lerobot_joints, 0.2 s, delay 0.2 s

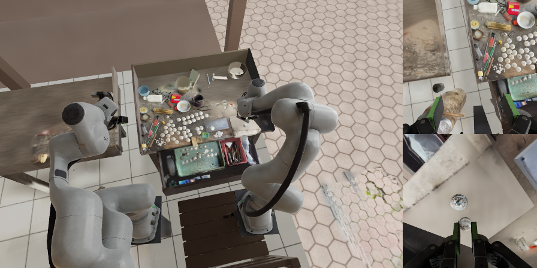R joints -36 23 30 -131 -23 149 -134, 524 -343 42, -2 0 -100, 56 83 -1, 19. L joints 5 -63 7 -161 2 125 9, 344 360 384, 46 0 -89, 0 -100 0, 88. Camera -196 -5 1238, 47 -3 -88, -7 -100 0
{"right_j1.pos": -35.7, "right_j2.pos": 23.4, "right_j3.pos": 29.9, "right_j4.pos": -130.7, "right_j5.pos": -22.7, "right_j6.pos": 148.9, "right_j7.pos": -133.6, "right_grip.pos": 22, "left_j1.pos": 4.6, "left_j2.pos": -63.0, "left_j3.pos": 6.6, "left_j4.pos": -161.0, "left_j5.pos": 2.0, "left_j6.pos": 124.6, "left_j7.pos": 8.8, "left_grip.pos": 100}

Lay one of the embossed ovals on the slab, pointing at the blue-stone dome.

{"right_j1.pos": -35.5, "right_j2.pos": 23.0, "right_j3.pos": 29.4, "right_j4.pos": -131.9, "right_j5.pos": -23.2, "right_j6.pos": 150.5, "right_j7.pos": -132.4, "right_grip.pos": 0, "left_j1.pos": 4.6, "left_j2.pos": -63.0, "left_j3.pos": 6.6, "left_j4.pos": -161.0, "left_j5.pos": 2.0, "left_j6.pos": 124.6, "left_j7.pos": 8.8, "left_grip.pos": 100}
